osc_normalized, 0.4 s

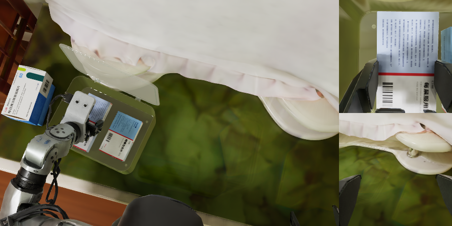R 176 -271 172, 87 42 -27, 41 -91 -8, 82. L 256 261 23, 55 -8 -83, -15 -99 0, 55. Camera 109 11 974, 22 7 -97, 29 -96 0

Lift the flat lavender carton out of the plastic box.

[0.000, 0.000, 0.000, 0.000, 0.000, 0.000, -1.00, -0.018, -0.118, 0.316, -0.135, -0.467, 0.013, -0.19]
